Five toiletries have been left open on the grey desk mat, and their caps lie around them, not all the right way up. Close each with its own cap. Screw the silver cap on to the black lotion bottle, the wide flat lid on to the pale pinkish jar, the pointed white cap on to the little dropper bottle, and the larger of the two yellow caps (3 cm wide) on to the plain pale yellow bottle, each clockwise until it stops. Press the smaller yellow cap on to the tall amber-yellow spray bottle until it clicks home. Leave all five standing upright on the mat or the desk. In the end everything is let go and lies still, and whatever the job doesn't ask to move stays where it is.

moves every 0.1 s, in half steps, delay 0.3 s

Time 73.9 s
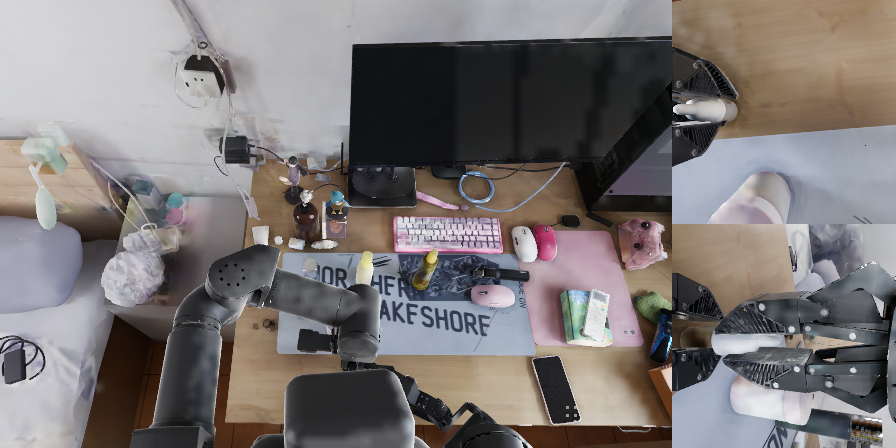C561 R504798307416528546548500588025e597731221 L507792306500600500517500599023e448685316

R500500500500500500490 L485502499501572504490
R500500500500500500493 L487502500501572502490
R500498500500500500493 L492502501499572503490
R500498500501500502493 L494502500499572503490e490474501
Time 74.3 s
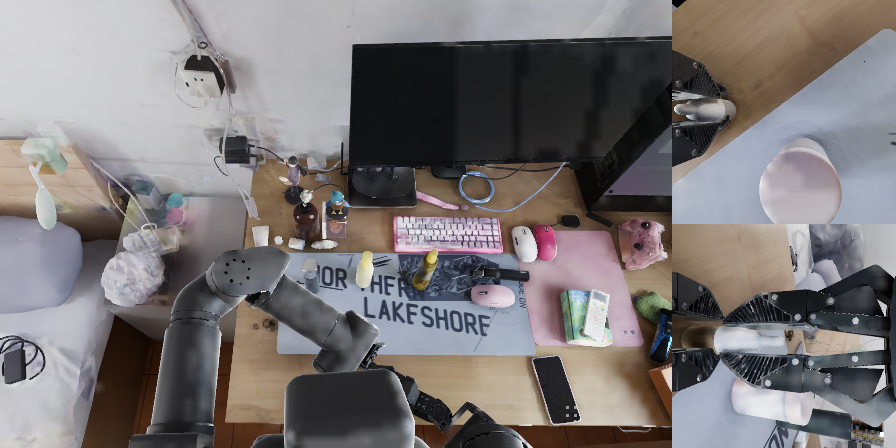C561 R505799307416528546548500588025e597730221 L507792306500600500565500576023e448677317

L497502499500550500515e487492500
R497496499 L499502496499526498515
R496496499 L499500496498510501512
R496496499 L496498501501502502505
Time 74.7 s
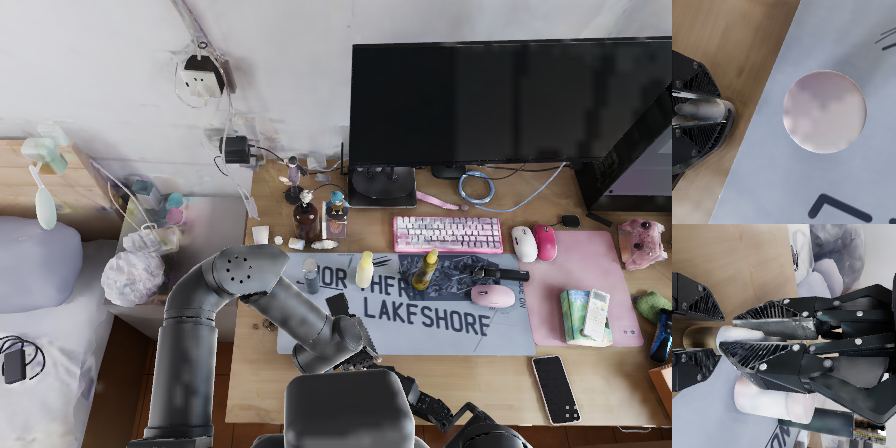C561 R505799307416528547549500587025e597730221 L507792306500600500594500535024e447671317

R496496499 L499500503
R496496501
R496496501
R497496499
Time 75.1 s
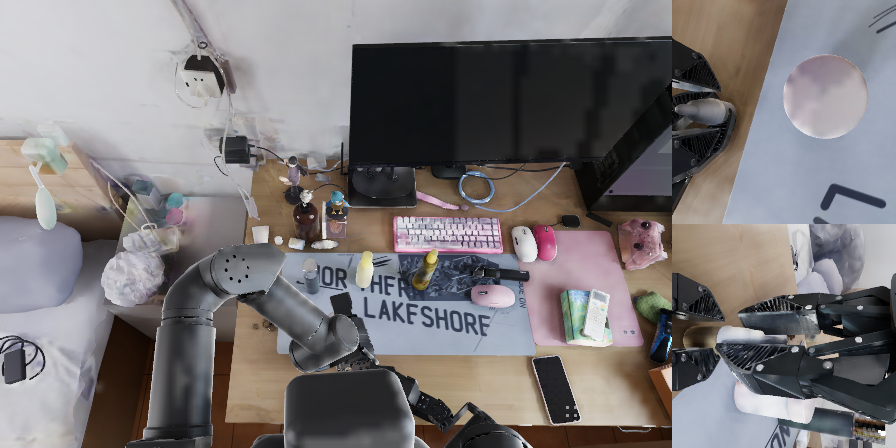C561 R505799307416528547549500587025e596731221 L507792306501600500596499528036e446670317

R497496499
R497496499
R496496499
R496496501
R498496501
R497496499
R497496499
R498496501500500500535 L499478498
R496496501500500500535 L499456498
R496492501503498501528 L495426498
R500490506503500501511 L489408493e449454495
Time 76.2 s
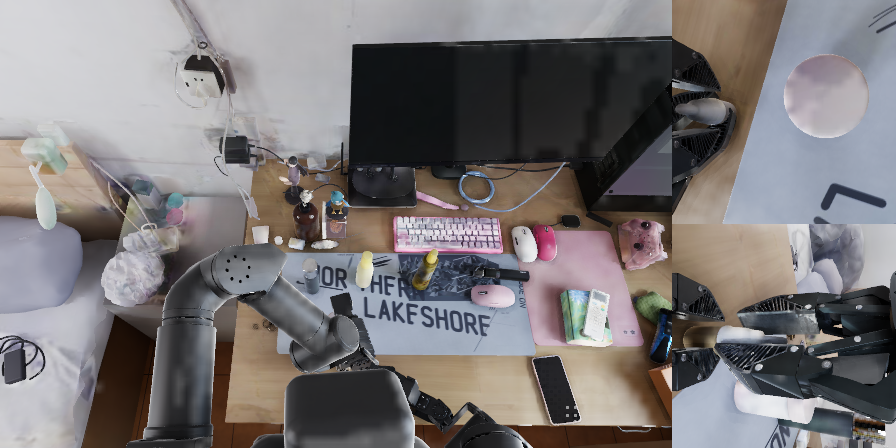C561 R505799307416528547549500587028e596731221 L507791305500600500596500527036e446669317

R514484504 L479412482e440458494
R527480499 L470424470
R540470488 L468448471
R546464473 L476466479
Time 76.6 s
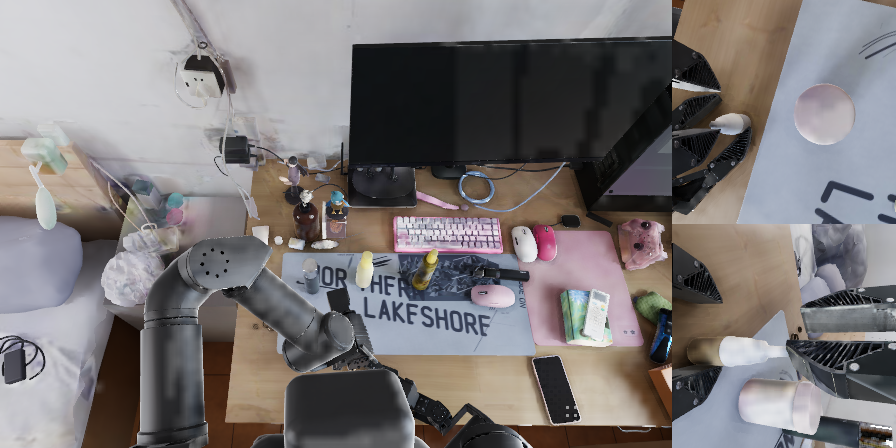C561 R505800304416529545547501588057e597730221 L504777304499600500596501527036e440661316

R540456469 L488484489
R532450470 L499492498
R515454478 L503496501
R507464485 Le489510500
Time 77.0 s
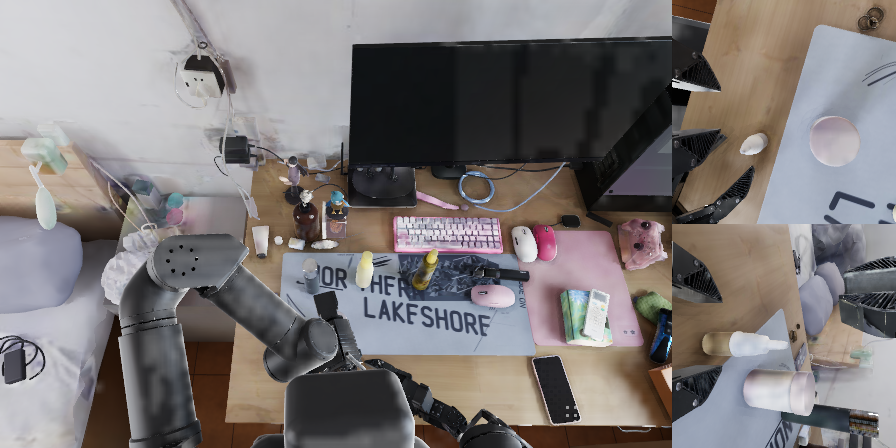C561 R513796301416529546548500588059e603724218 L498768298500600500596500527036e433656315

R500476494 Le490510501
R500486500
R499488503
R498488505
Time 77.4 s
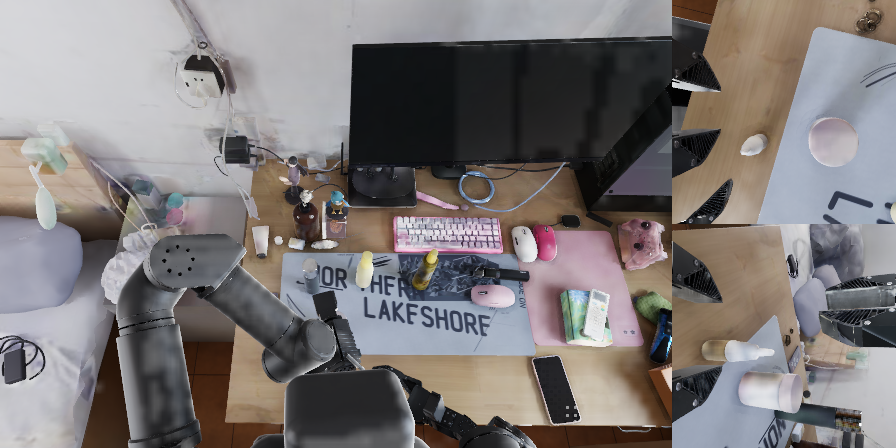C561 R517789296416529546548500588059e609717216 L498768298500600500596500527036e432656315

R498488505
R498490505
R498490505
R498490505
R498490505
R497490503
R497492503
R499494503
R499494503
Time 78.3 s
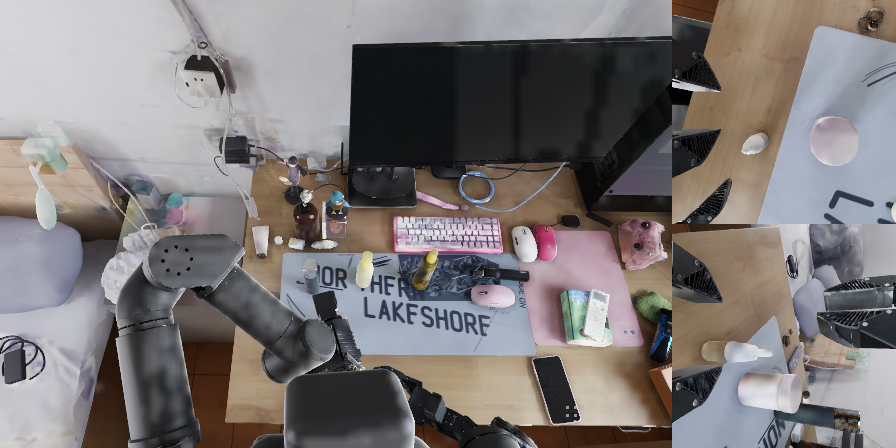C561 R517789296416529546548500588059e609716216 L498767298500600500596500527036e432656315

R499494503
R499496503
R499496503
R499496503
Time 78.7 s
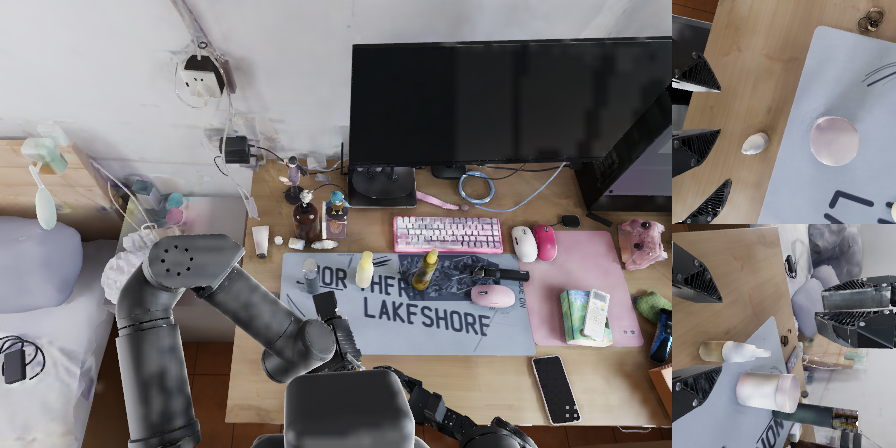C561 R517788296416529546548500588059e609716216 L498767298500600500596500527036e432656315

R499496503
R498496501
hold
hold
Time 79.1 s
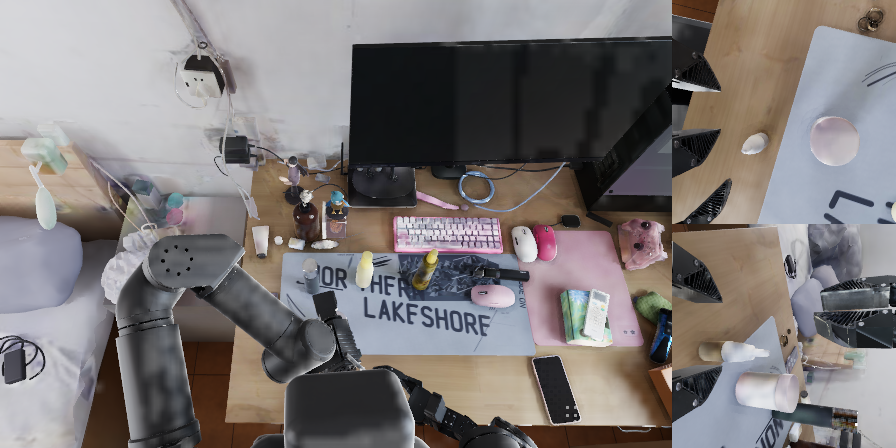C561 R517788296416529546548500588059e609716216 L498767298500600500596500527036e432656315

R499496503
R499496503
hold
hold
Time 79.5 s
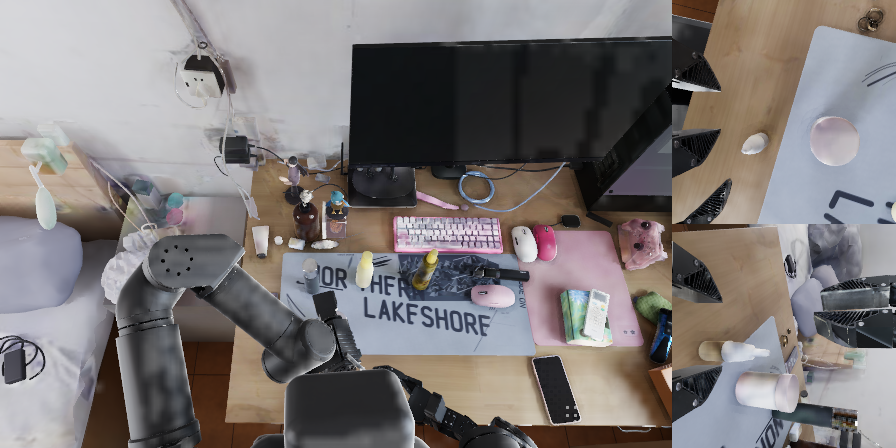C561 R517788296416529546548500588059e609716216 L498767298500600500596500527036e432656315

done
